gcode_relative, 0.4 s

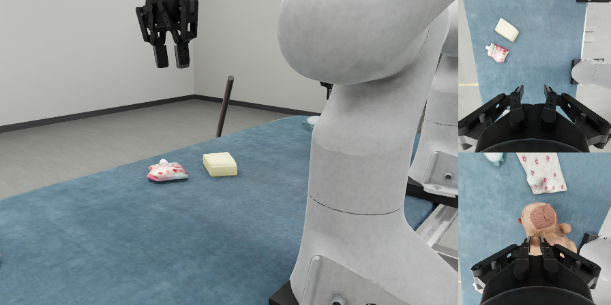R 310 -320 177, 0 0 -100, -98 -18 0, 20. L 338 247 307, -5 -6 -100, -100 3 5, 47. Camera -160 654 346, 64 -71 -31, -74 -67 0

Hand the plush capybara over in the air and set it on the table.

T1 G91 G1 X-0.6 Y30.5 Z19.5 A-0.2 B0.1 C16.4 S0.0
T2 G91 G1 X9.8 Y-5.1 Z-8.7 A-3.3 B1.5 C-3.0 S42.6
